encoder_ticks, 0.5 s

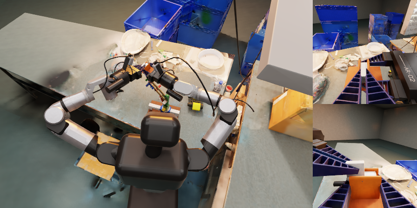R joints -109 -60 88 -101 14 11 25, 540 97 414, 58 82 -4, 81 -57 13, 50. L joints -113 94 -85 -120 62 22 31, 518 104 444, 80 -56 -22, -56 -83 6, 9. Camera -172 -22 1221, 49 3 -87, 8 -100 1
807,1362,3048,894,2212,2178,2336,50,760,3119,1077,687,2750,2299,2400,9

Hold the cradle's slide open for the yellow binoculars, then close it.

808,1364,3048,894,2213,2178,2336,9,761,3142,1076,665,2749,2298,2398,0
